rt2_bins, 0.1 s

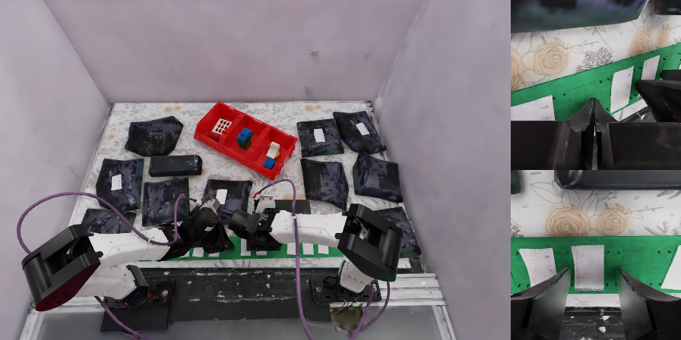R 139 -64 18, 34 -1 -94, -1 -100 1, 48. L 139 38 17, 32 -55 -78, 0 -82 58, 0. Camera -126 -34 912, 52 -1 -85, -2 -100 0

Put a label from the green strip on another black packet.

0 128 128 128 128 128 128 119 128 128 128 128 128 128 255
